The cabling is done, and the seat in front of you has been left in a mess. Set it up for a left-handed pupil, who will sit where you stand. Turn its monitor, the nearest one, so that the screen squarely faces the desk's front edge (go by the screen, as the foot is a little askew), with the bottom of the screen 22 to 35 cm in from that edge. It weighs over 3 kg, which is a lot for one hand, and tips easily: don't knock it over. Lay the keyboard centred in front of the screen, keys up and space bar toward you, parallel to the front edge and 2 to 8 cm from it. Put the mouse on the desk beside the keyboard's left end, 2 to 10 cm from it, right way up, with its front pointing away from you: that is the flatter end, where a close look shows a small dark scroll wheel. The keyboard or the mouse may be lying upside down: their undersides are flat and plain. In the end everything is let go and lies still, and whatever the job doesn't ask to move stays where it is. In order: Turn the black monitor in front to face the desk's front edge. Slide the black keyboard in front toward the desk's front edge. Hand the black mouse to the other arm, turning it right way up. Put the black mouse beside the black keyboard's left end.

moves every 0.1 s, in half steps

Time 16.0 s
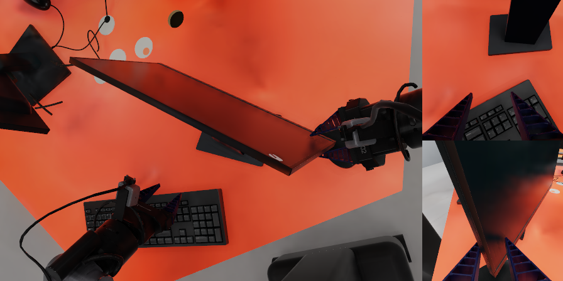C565 R469683261407530479477496597038e551611231 L385693238520578559595499469062e361639133

R498496504498500499462 L516504494517490490500
R497494503498500499462 L516516492518488488500
R495490502499500497462 L521522485516490487500
R493484501 L523522477514492486500
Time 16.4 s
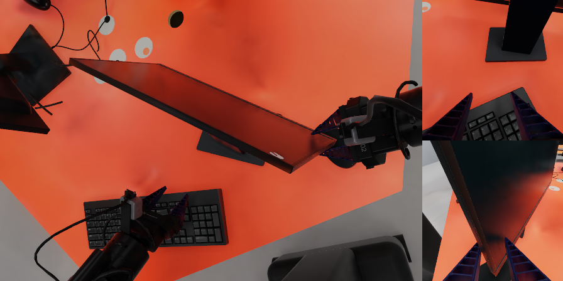C565 R469683262408532480478497597037e551610231 L389695237522567571597495475062e369637123

R490480498500498500490 L528514470516494483500
R489480495500498500490 L532512464516494483500
R486482488500502500490 L536508454514496482500
R484486480499504502490 L540500450514498482500
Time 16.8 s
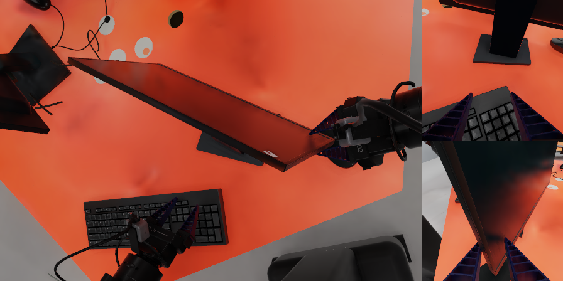C565 R468681262408535482480497598036e553607230 L396695230527553580596485477062e369630114

R479488467497506503490 L543494442515500480500
R477490462498508504490 L550488436514502478500
R470490453498510504490 L553482429512504477500
R464488446498512504490 L559474427513504475500
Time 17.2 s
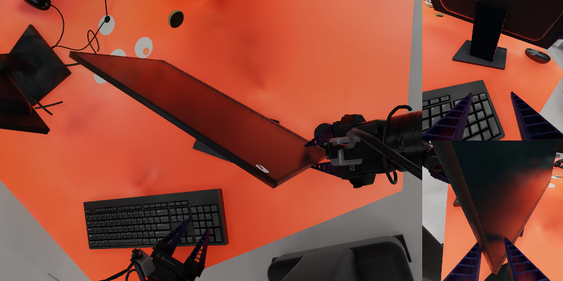C565 R465682255407536490488497599036e558604225 L406690218535538586593472474062e356618113

R459486442498514506490 L560464423513504473500
R455486440498516506490 L560458419512506472500
R452484443498516506490 L549460429508506475500
R449482446498514506490 L540462441507504479500
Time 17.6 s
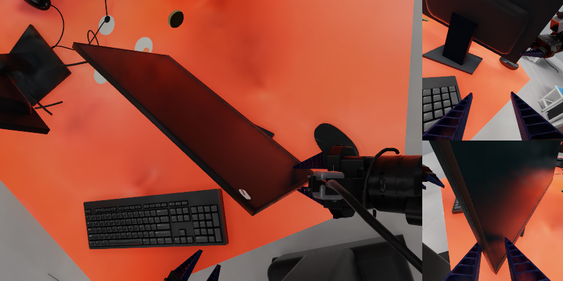C565 R459682245407536502502498600037e562604218 L417681203544523587585458468062e350613116

R447482450500514506490 L528472460506502485500
R445482451500516506490 L519482469503502488500
R500500500500500500464 L500500500500500500500
R500500500500500500466 L500500500500500500500
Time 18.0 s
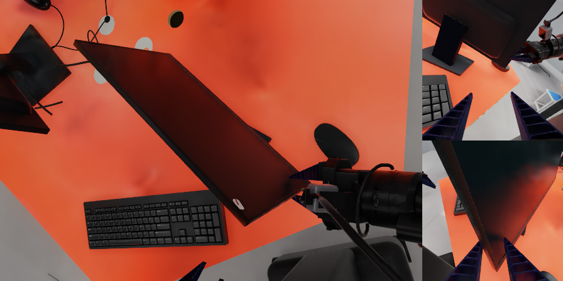C565 R457682242407536504504498600034e563604215 L419678199545519587582454467062e349612116

R499500497501502498466 L503494497
R498500499500500500466 L505500493
L501500498
hold
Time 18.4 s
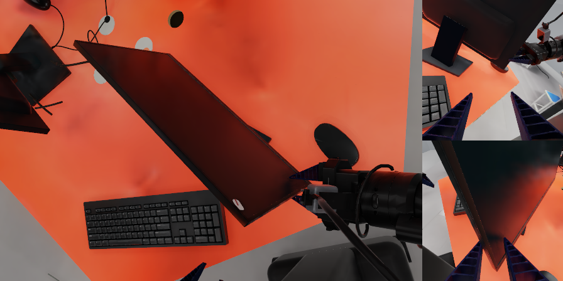C565 R457682242407537505504498600034e563604215 L420677198546518587582453467062e349612116

hold
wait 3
R498500499500500500514
R498500499500500500509
R498500499500500500507
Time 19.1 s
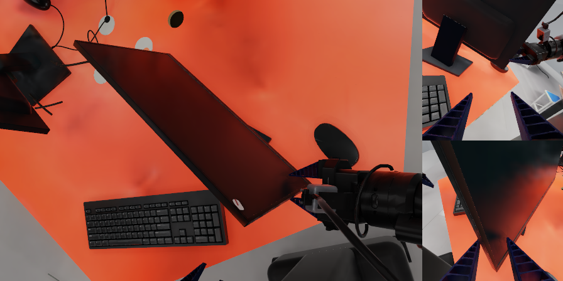C565 R457682242407537505504498600043e563604215 L420677198546518587582453467062e349612116

hold
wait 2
R502506501501498503504
R501510503502494505500
R503520508503490508500
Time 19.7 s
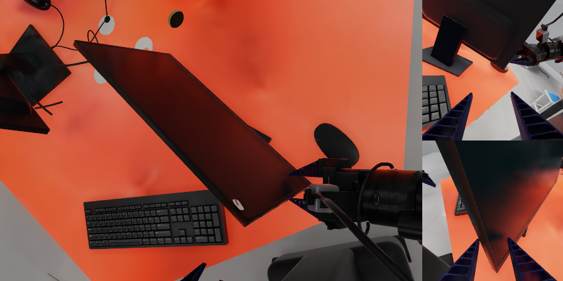C565 R457684242406534502501498600046e562607216 L420677198546518587582453467062e349612116

R504528510505486513500
R508530512506486511496
R508530512503488508500
R505518509502494505479
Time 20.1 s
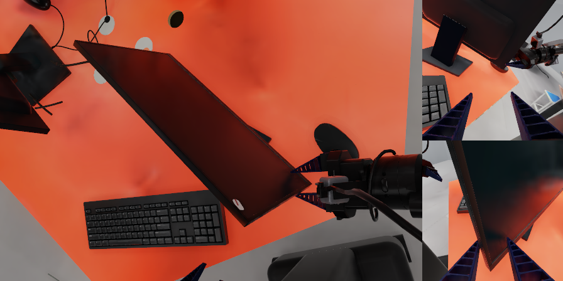C565 R457688243404526494492495600042e557615218 L420677198546518587582453467062e349612116

R504510506501498503481
R504506502502498501467
R504506502503500499467
R503506503501500498467
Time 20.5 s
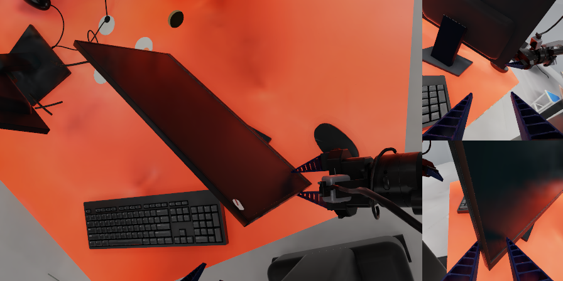C565 R458689243403524493491494599041e556616218 L420677198546518587582453467062e349612116

R503504503
R503504503
R503504503
R503504503
R503500503
R503496503498502499490
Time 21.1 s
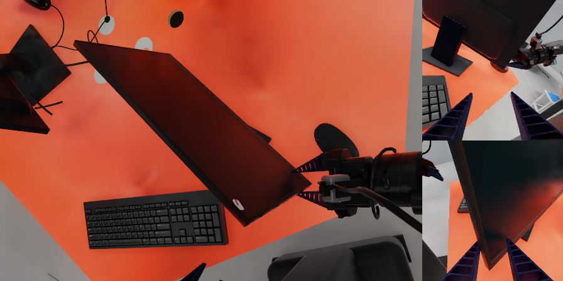C565 R458689243403525492491494599041e556616218 L420677198546518587582453467062e349612116

R501492503496504498490
R499488502494504500490
R496484498494504500490
R493482497
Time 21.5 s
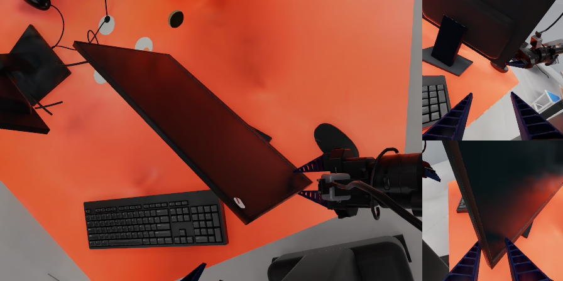C565 R458688244404527495494498600038e558614218 L420677198546518587582453467062e349612116

R485484489497504503490
R481486483498506506490
R477486477498510504490
R471486475498512504490
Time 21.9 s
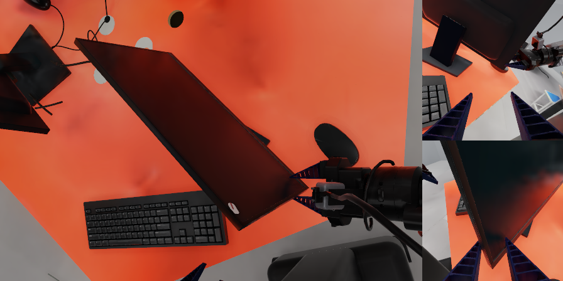C565 R456688240404528501500499600038e559614214 L420677198546518587582453467062e349612116

R466484473500514506490
R463484469500514506490
R460482471498516504490
R460482471500516504490
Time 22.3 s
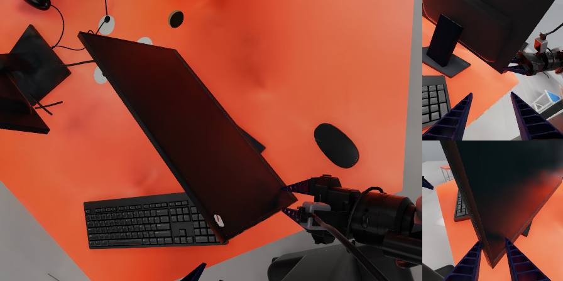C565 R450688234405528511511498599037e560617205 L420677198546518587582453467062e349612116

R459482474500516506490
R459482474500516506490
R456482475500516506490
R500500500500500500465
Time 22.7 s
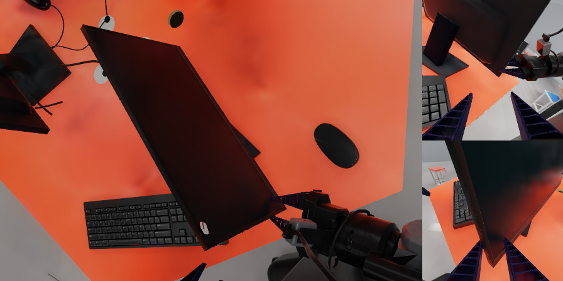C565 R445687230405527518519499598033e559622197 L420677198546518587582453467062e349612116

R500500500500500500466
R504508517509506495469
R502504510501506498471
R511504520501506498472
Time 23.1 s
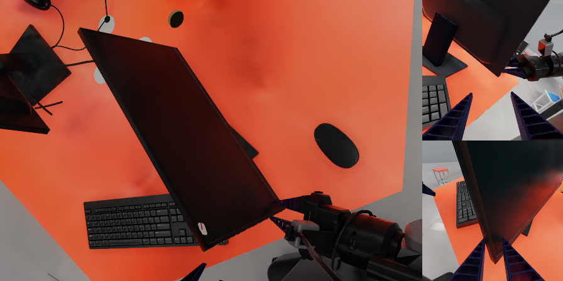C565 R446687230405527518518498598028e560620198 L420677198546518587582453467062e349612116

R512502518501504498472
R520502524501504498472
R515502521
R508502516
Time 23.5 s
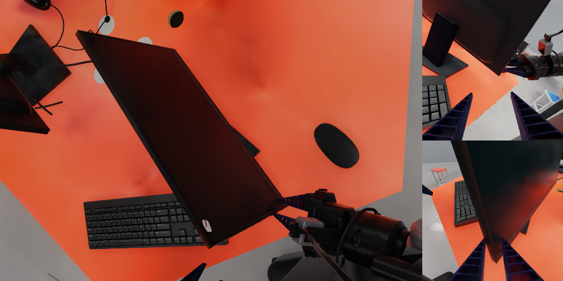C565 R448687231406527518519498598026e560620197 L420677198546518587582453467062e349612116

R505502513
R505502513
R505502513
R505502513
R505502513503502499515
R505502513503502499515
R504502510503502499512
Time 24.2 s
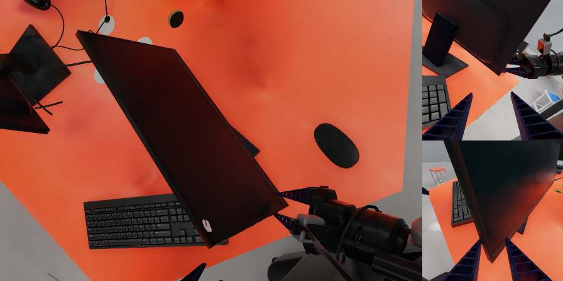C565 R449687233406527520520497598040e560620197 L420677198546518587582453467062e349612116

hold
hold
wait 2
R497498501502500501506
R497496501504502502506
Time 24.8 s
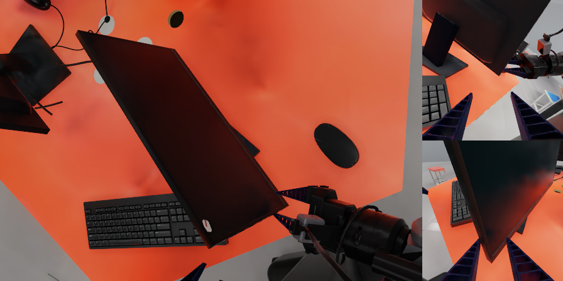C565 R449688233406527520520496598044e560620196 L420677198546518587582453467062e349612116

R493490506509506504507
R488484508512508507500
R485480509516508509500
R487480510518510508500
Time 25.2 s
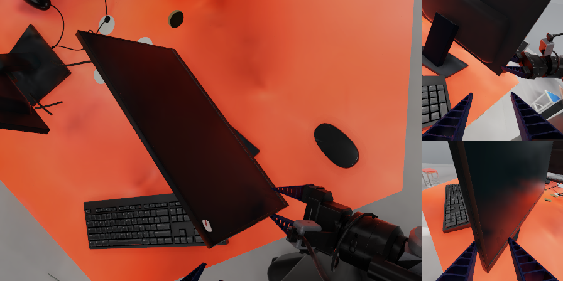C565 R446685234406521528526487596050e558624189 L420677198546518587582453467062e349612116

R490486509513508505487
R492488508507506505486
R496490509505502504470
R499492508504500502476
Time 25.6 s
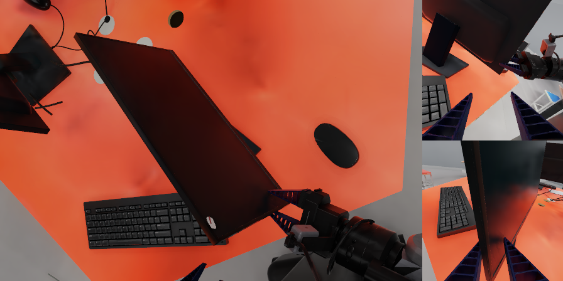C565 R445684235407517532529484594034e556626184 L420677198546518587582453467062e349612116

R500494506502500501482
R498494506502500501481
R498494506502500501481
R498494506
R498494506
R498494506
R498494506
R498494506
R498494506
R498494506
R498490506500500500490
R498486506499500497490
R496480505
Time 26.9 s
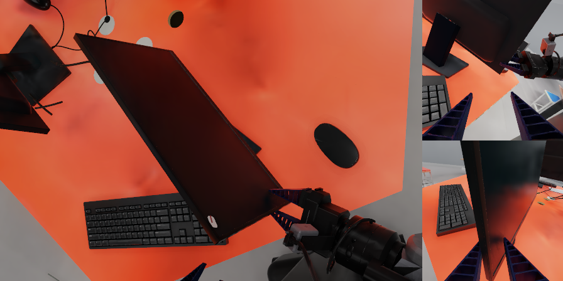C565 R446684236407520532529484594034e557625185 L420677198546518587582453467062e349612116

R492476503497498501490
R487474499
R484474496499498502490
R479476489499500502490
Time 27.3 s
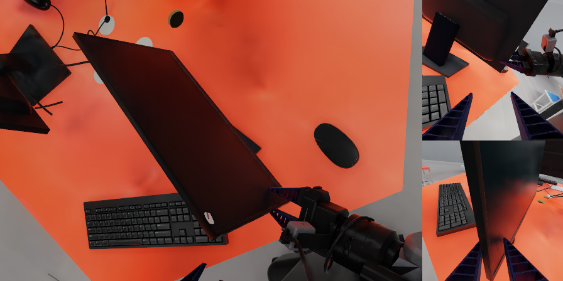C565 R446682236408523532529485594033e558624186 L420677198546518587582453467062e349612116

R472478484500502504490
R466480477500506506490
R462480476500508506490
R458480476500510504490
